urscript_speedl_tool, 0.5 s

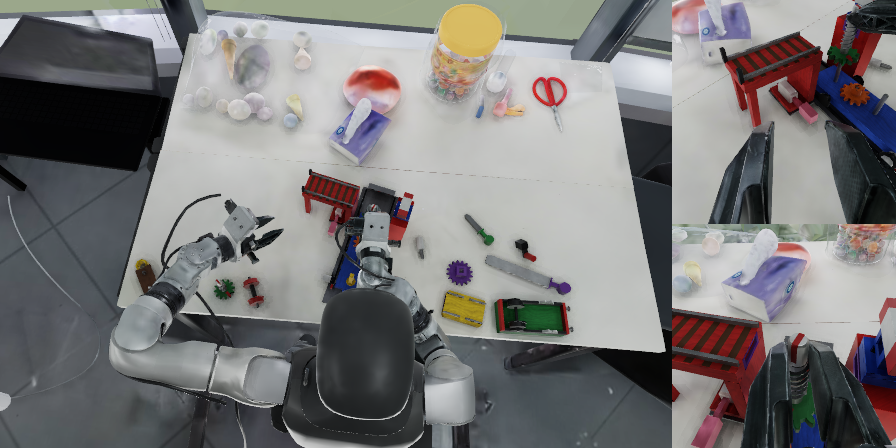R 92 857 392, 7 26 96, 100 0 -7, 10. L -109 835 347, 74 38 56, 60 0 -80, 28. Camera 993, 2 92 39, 100 -2 0

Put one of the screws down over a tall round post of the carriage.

speedl(in_tool([-0.011, 0.002, 0.005, -0.01, 0.00, 0.00]), a=5) # right
rq_move(255) # right
speedl(in_tool([0.000, 0.000, 0.000, 0.00, 0.00, 0.00]), a=5) # left
rq_move(170) # left
